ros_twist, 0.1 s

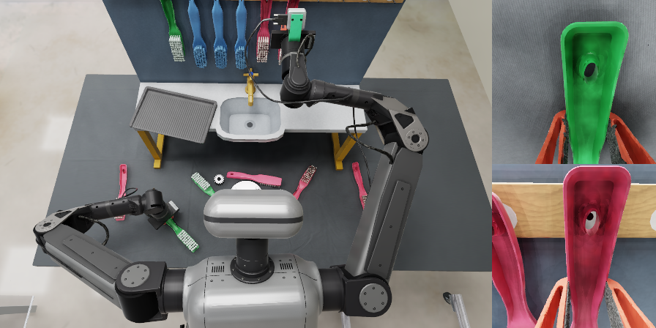R 649 -111 603, 100 -4 0, -4 -100 2, 25. L 264 305 12, 0 1 -100, 70 -71 0, 26. Camera -17 24 1172, 41 -2 -91, -2 -100 1

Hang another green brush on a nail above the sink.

right_twist: {linear: {x: 0.038, y: -0.003, z: -0.003}, angular: {x: 0.00, y: 0.00, z: 0.00}}
right_gripper: {position: 0.000}
left_twist: {linear: {x: -0.006, y: -0.004, z: 0.084}, angular: {x: 0.00, y: 0.03, z: -0.01}}
left_gripper: {position: 0.000}
